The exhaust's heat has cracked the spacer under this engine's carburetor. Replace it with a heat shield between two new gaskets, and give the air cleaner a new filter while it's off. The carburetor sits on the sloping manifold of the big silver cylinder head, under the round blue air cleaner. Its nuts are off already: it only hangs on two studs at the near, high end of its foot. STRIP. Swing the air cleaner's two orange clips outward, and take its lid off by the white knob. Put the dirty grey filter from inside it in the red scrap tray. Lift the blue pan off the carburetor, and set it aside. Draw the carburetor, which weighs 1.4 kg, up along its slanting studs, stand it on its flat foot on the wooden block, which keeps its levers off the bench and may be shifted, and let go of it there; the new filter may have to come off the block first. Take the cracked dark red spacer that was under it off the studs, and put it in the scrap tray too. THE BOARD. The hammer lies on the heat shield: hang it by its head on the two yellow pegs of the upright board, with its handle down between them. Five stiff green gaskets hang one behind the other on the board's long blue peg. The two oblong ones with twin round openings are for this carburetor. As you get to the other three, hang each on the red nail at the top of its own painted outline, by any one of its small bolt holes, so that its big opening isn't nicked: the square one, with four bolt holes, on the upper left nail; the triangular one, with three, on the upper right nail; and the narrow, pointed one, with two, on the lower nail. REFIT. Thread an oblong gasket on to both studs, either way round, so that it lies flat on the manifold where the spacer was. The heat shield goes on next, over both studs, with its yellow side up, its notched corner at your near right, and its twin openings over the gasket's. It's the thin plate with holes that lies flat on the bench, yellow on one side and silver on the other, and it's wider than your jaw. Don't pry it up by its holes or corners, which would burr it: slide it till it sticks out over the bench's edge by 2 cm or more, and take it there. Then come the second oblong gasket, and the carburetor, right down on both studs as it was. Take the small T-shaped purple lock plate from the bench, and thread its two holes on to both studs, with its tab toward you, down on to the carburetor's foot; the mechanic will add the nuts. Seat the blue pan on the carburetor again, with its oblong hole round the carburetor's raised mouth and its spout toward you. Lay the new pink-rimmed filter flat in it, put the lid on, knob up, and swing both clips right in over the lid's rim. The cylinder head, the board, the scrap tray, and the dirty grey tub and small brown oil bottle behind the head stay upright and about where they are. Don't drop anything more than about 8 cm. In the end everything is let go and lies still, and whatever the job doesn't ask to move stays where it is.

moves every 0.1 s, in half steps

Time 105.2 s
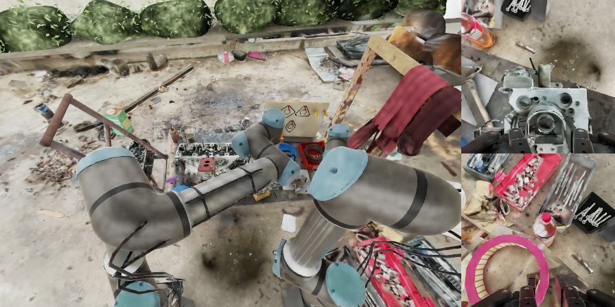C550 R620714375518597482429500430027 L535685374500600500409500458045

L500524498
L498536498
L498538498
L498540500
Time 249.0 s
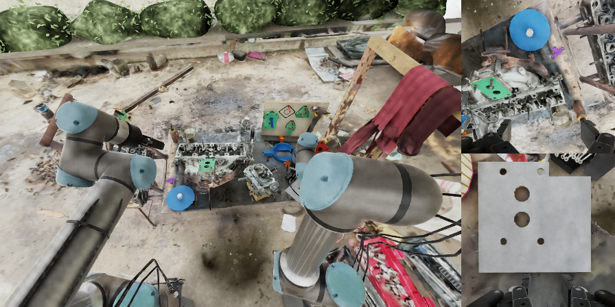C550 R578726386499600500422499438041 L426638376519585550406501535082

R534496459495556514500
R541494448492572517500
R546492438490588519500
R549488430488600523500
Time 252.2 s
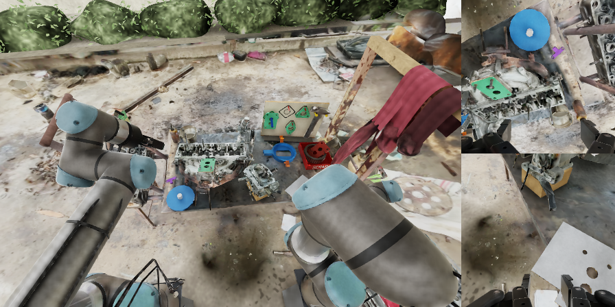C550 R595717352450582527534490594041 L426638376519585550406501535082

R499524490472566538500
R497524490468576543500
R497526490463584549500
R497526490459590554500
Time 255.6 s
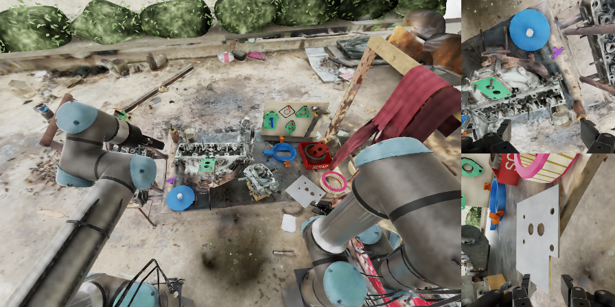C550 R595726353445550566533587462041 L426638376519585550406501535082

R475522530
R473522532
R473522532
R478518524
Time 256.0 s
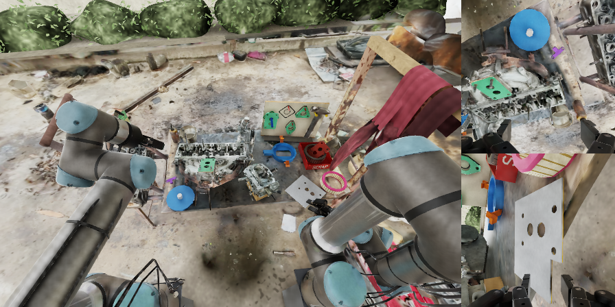C550 R592728356445550566533586462041 L426638376519585550406501535082

R482514520
R485512515
R489508511
R491506507
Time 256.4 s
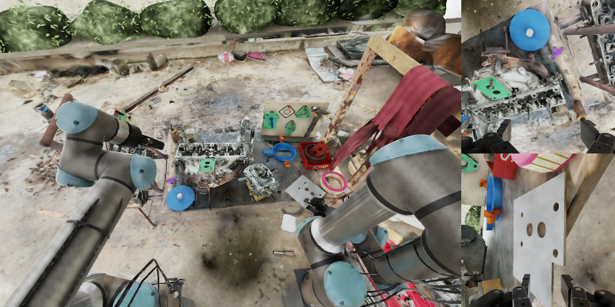C550 R590730358445550566533587462041 L426638376519585550406501535082

R493504505
R496502504
R498500502500502500460
R498500500500502500460
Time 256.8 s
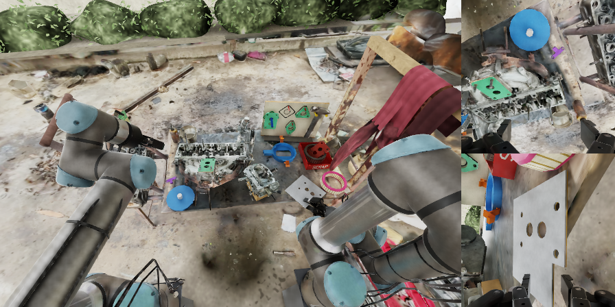C550 R590730359445550567532587462040 L426638376519585550406501535082

R498500500500502500460
hold
R500500500500500500476
R502500500500500500486
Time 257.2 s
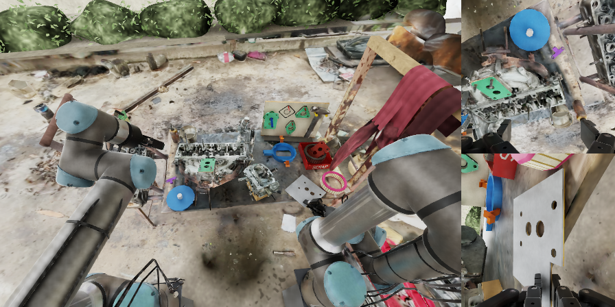C550 R589730359445550567532587462014 L426638376519585550406501535082

R502500500500500500486
R502500500500500500486
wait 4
R500492500
R498486500
R498474502
R496466504
R493458505
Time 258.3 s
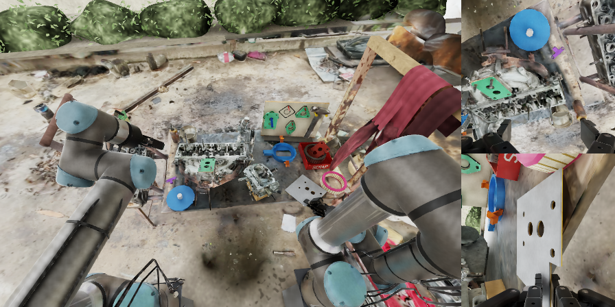C550 R590728359445550567532587461012 L426638376519585550406501535082

R491454507
R493462507500500500489
R491462509500500500490
R491462511500500500491
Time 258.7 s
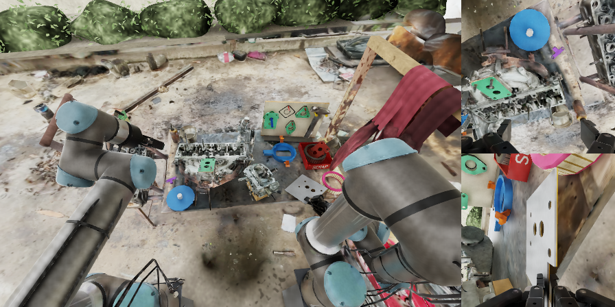C550 R589723360445550567532587461009 L426638376519585550406501535082

R491470509500500500492
R491466509500500500492
R491464507
R491468505
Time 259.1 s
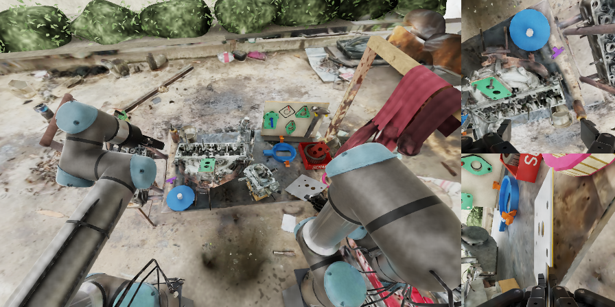C550 R588719361445550567532587461006 L426638376519585550406501535082

R494464503
R494460501500500500495
R496460500
R498458502
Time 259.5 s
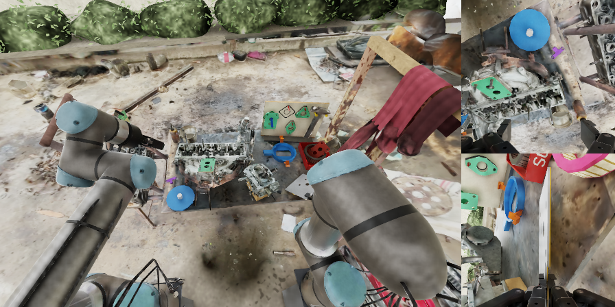C550 R587714361445550567532586461005 L426638376519585550406501535082

R499456506
R501458506
R503460514
R504462518
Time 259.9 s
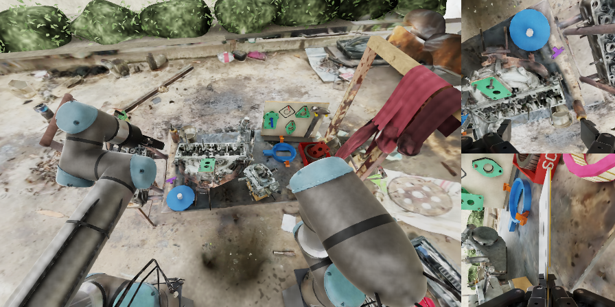C550 R588709362445550567532586461005 L426638376519585550406501535082

R502472516
R503482512
R501490508
R500494504
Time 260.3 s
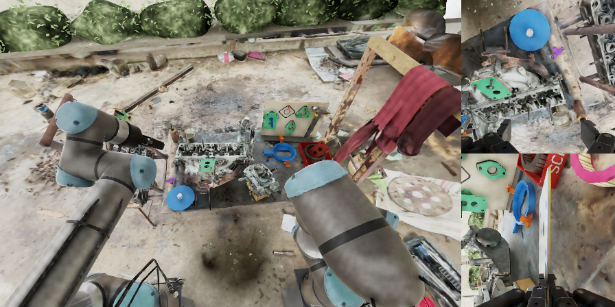C550 R588707363445550567532586461005 L426638376519585550406501535082

R500496502
R498498502
R496498502502496496496
R489500505506486484496
R481498508509470465496
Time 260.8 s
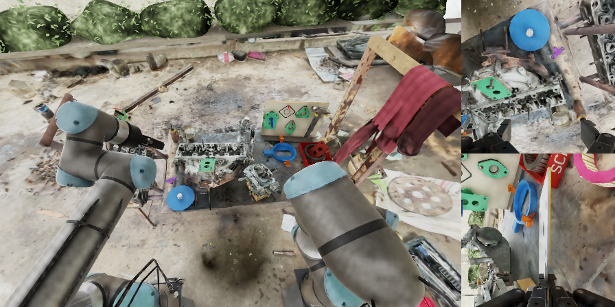C550 R588706364445551566535586463005 L426638376519585550406501535082

R473494513516452443496
R462486522524434420496
R451472533534418401496
R441452549545406384496
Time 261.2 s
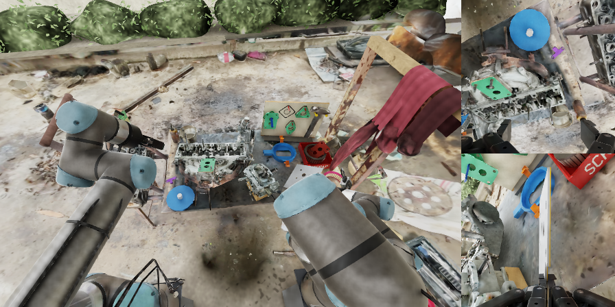C550 R583705366446562557566573482005 L426638376519585550406501535082

R428424561557396371496
R410392576569390364496
R389358584580390361496
R367322584589392364496
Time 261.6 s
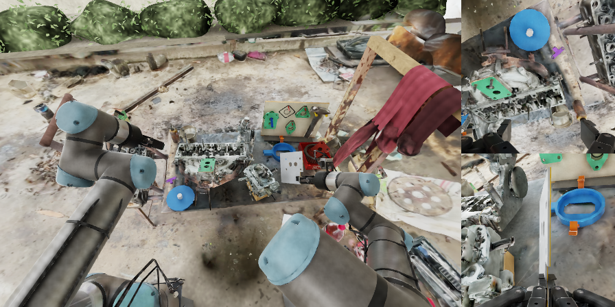C550 R574694375460574554591526533005 L426638376519585550406501535082

R346292576597396371496
R374330554577422405496
R364316539581428415496
R357308520580436425496
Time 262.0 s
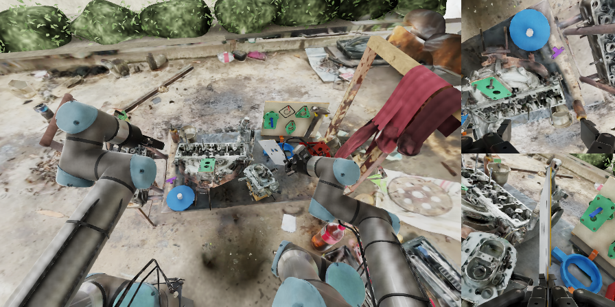C550 R557672382470568567571469564005 L426638376519585550406501535082

R349296505583440430496
R350298492580446437496
R367320481571454449496
R400360478556466463496
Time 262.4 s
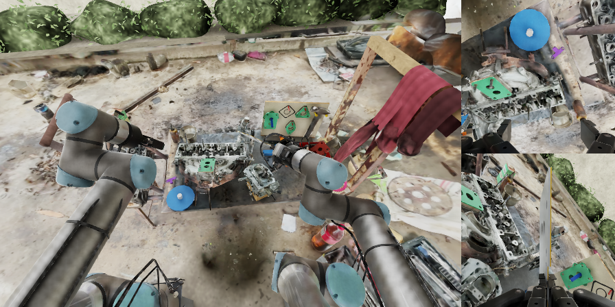C550 R539649382469552579543433561005 L426638376519585550406501535082

R433408482536478477496
R463446488521488488496
R483472492511494493496
R492486497506498497496
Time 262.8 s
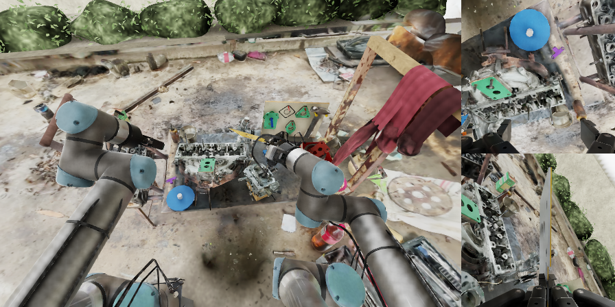C550 R533640380467545583533424555005 L426638376519585550406501535082

R498494498
hold
hold
hold
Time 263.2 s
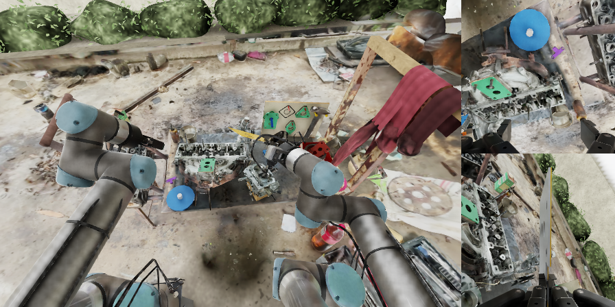C550 R533639380467544583533422554005 L426638376519585550406501535082

hold
R500504504
R495510512498502496496
R490518523497502492496
R478526536495504485496
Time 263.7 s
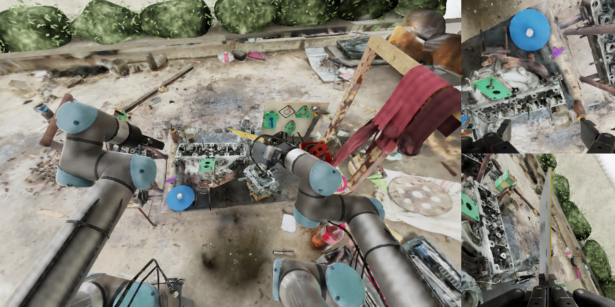C550 R533641381468545583532422554005 L426638376519585550406501535082

R467536549496506480496
R452548560498508476496
R435558568499508470496
R415568568501510466496
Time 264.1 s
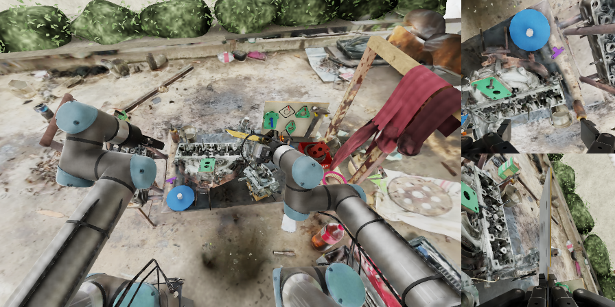C550 R528646388475549583525420555005 L426638376519585550406501535082

R396578562505510464496
R378586553508512463496
R364590535512512463496
R354594516514512463496
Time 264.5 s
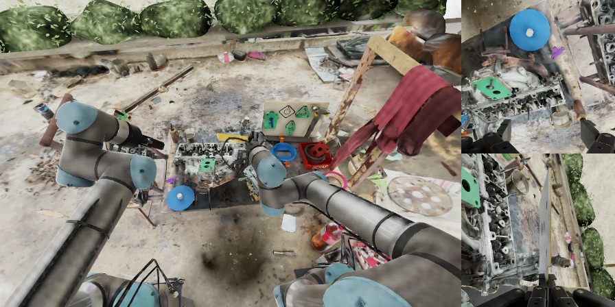C550 R514656395487550586515416552005 L426638376519585550406501535082

R350594496517510466496
R354592476519510468496
R363586461519508472496
R380576452518508476496
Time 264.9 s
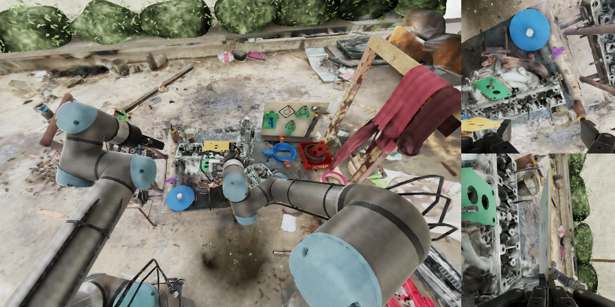C550 R497667393497545589505411545005 L426638376519585550406501535082

R402562452516506481496
R427546461511504487496
R452530473507502493496
R473518483504502496496
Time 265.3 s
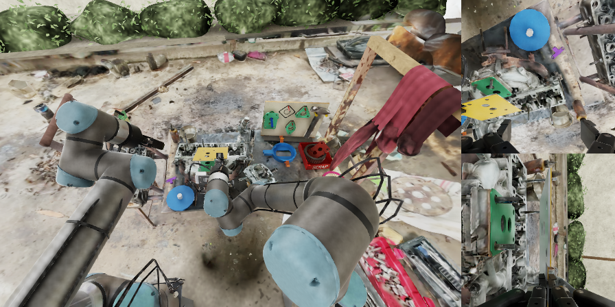C550 R488673388502540592500408540005 L426638376519585550406501535082

R485510492
R492504497
R496502500
hold
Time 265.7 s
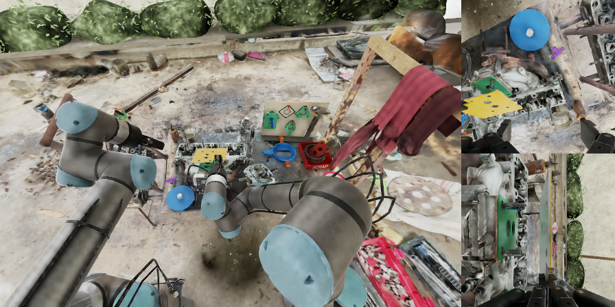C550 R486674387502539592499408539005 L426638376519585550406501535082

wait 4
R500504500
R500508500502500500496
R500510498
R500512498504498500496
R500512498
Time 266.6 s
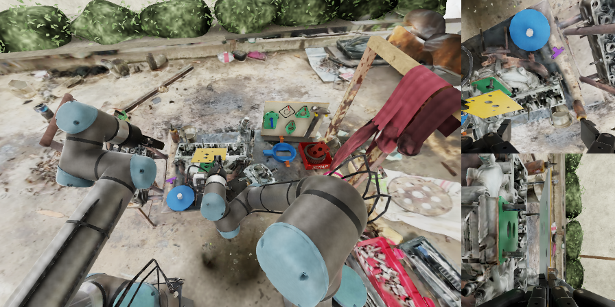C550 R486675387502538592500408538005 L426638376519585550406501535082

R500512496
R500512496
R500512496502500500496
R500510496
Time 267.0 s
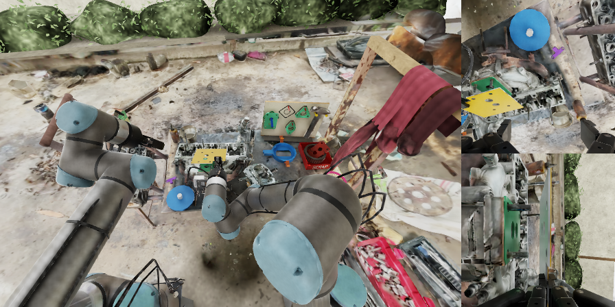C550 R486676387501537593500407537005 L426638376519585550406501535082

R500510496
R502510496502500500496
R502510496
R502510496
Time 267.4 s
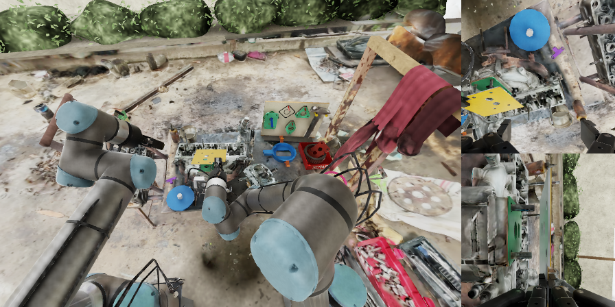C550 R486677387501537593500407537005 L426638376519585550406501535082

R500510496
R500510496502500498496
R500510496
R502510496
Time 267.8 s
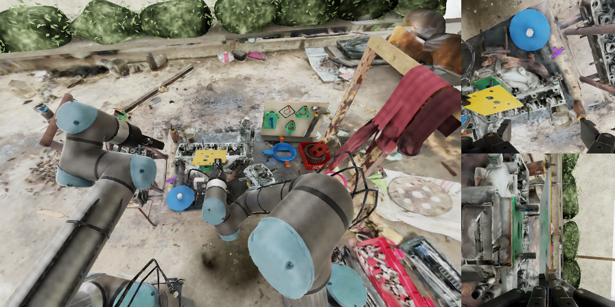C550 R486678387501536593500407536005 L426638376519585550406501535082

R502508496
R502506496
R502504498
R502504498
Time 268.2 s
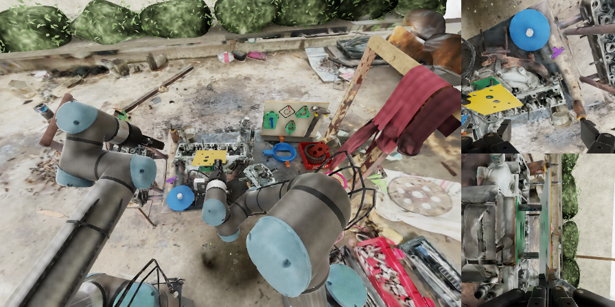C550 R486679387502535593500406535005 L426638376519585550406501535082

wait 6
R500498498
R500498496
R500498496
R500496496
R503494494
R502494496
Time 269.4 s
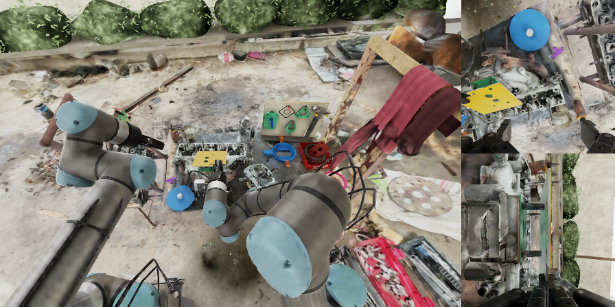C550 R486679386502536593499407536005 L426638376519585550406501535082

R502496496
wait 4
R498498500
R498500502
hold
R498500504
R498500504
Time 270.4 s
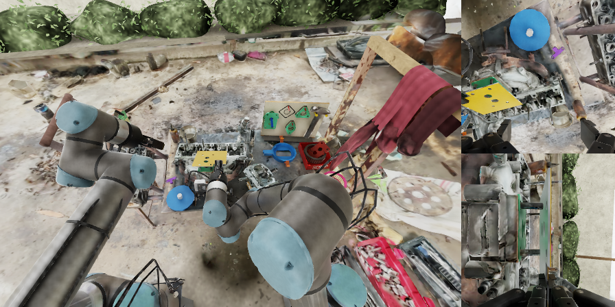C550 R487679385502536593500407536005 L426638376519585550406501535082

R498502504
R500502504
R500504502
hold
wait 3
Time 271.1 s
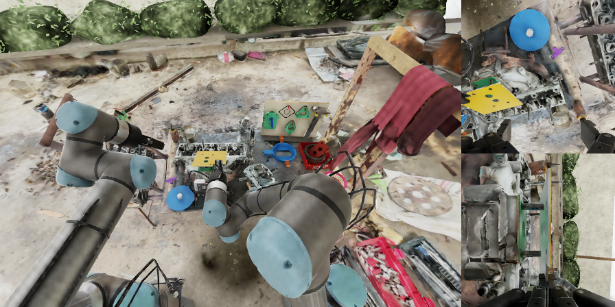C550 R486679386502536593500407536005 L426638376519585550406501535082

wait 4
R500502500
R500504498
R500506498
R500508498
R500508496
R500508496
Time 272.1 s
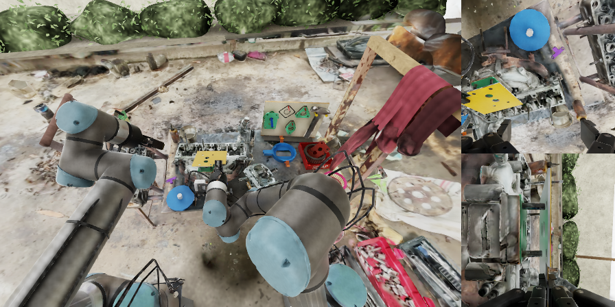C550 R486680386502535594500406535005 L426638376519585550406501535082

R500508496
R500508496
R500508496
R500508496
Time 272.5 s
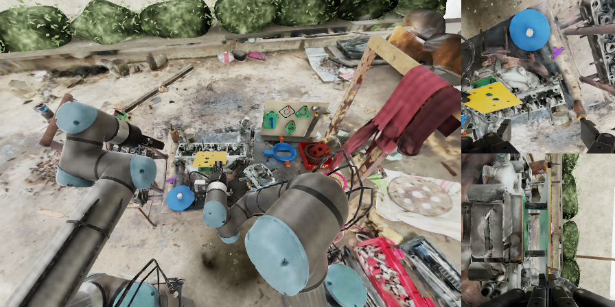C550 R486680386502535594500406535005 L426638376519585550406501535082

R500506496
R500504496
R500504498
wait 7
R498504498
R498508496
R499516494
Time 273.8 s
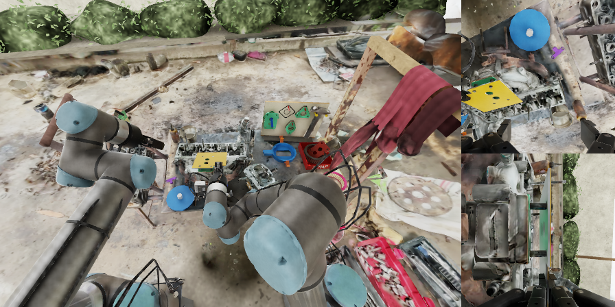C550 R486681385502536593500407536005 L426638376519585550406501535082

R499520492
R501522492
R501520492
R501516492
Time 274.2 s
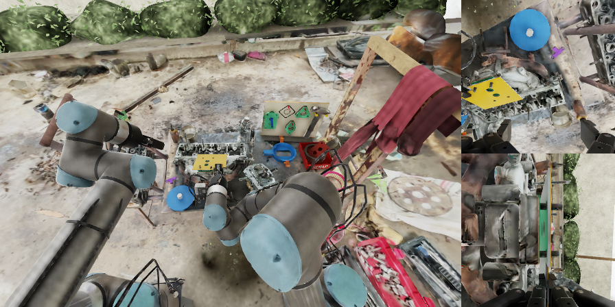C550 R486684384502536593500407536005 L426638376519585550406501535082

R501512494
R500508496
R500504498
R500502500500500500514
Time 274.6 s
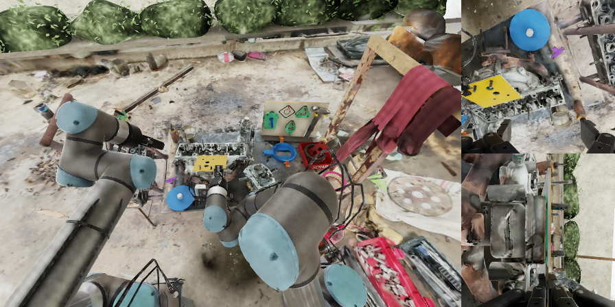C550 R486685383502536593500407536005 L426638376519585550406501535082

R500502500500500500509
R500500500500500500509
R500500500500500500509
hold
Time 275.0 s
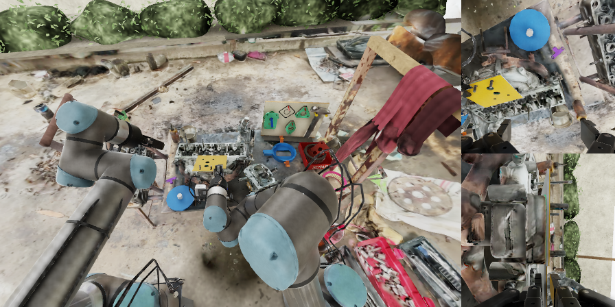C550 R486685383502536593500407536014 L426638376519585550406501535082

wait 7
R499496490
R500490478
R499482470
R499474466
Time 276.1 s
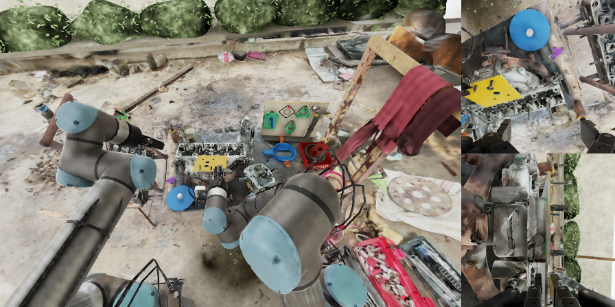C550 R486684381502536593499407536013 L426638376519585550406501535082

R499470466
R501464472500500502508
R502458476500500502508
R502456478500500500508
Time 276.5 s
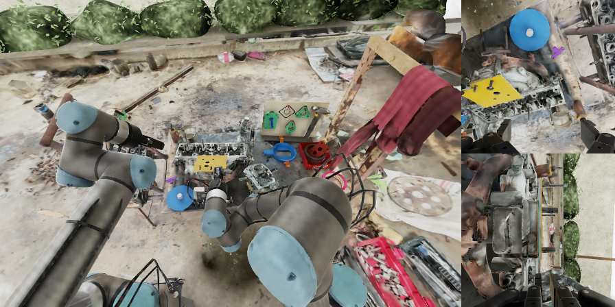C550 R486681378502536593500407536014 L426638376519585550406501535082

R502464484500500500508
R508464485502500500537
R515466485502500500536
R517470488502500500536
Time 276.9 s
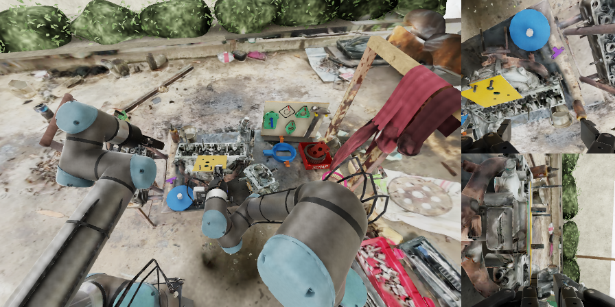C550 R487676376502536593500407536030 L426638376519585550406501535082

R517476490500500500540
R515484493500500500540
R513488495500500500535
R510492497500500500530
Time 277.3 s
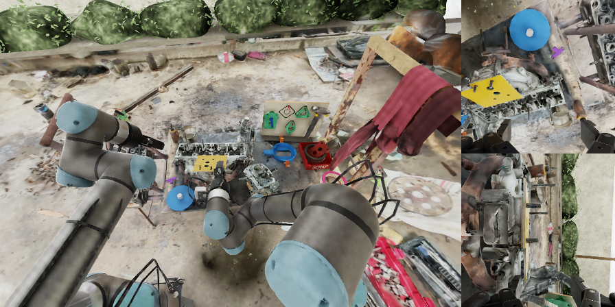C550 R489674375501536593500407536070 L426638376519585550406501535082

R508494499500500500526
R508496499500500500511
R508496499
R508496499
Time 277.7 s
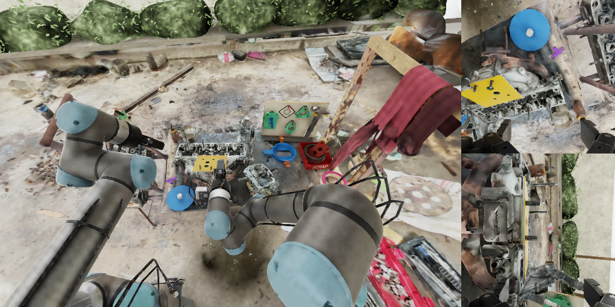C550 R490674375501536593499407536088 L426638376519585550406501535082

R508496499
R508496499
R508496499
R506496499
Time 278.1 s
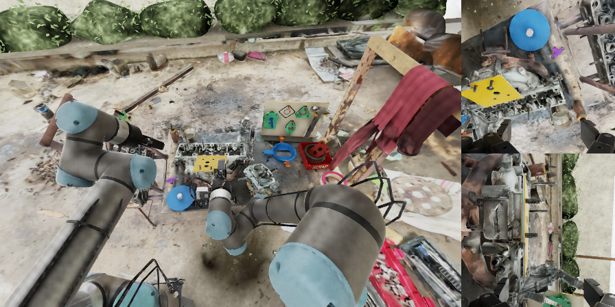C550 R490674374501536593499407536088 L426638376519585550406501535082

R504496500
R504496500
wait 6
R502502502500500498500
R513502511499498492500
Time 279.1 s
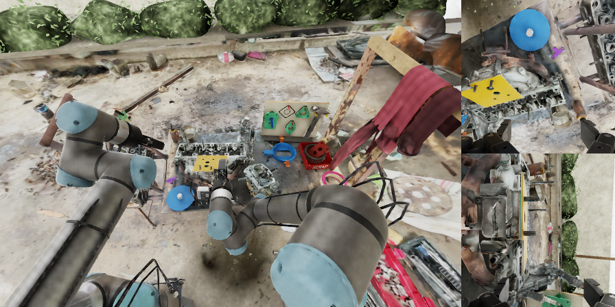C550 R491673374501535594499406535088 L426638376519585550406501535082

R532500523496496482500
R553500537491492469500
R573498551488490457500
R595498559485486446500
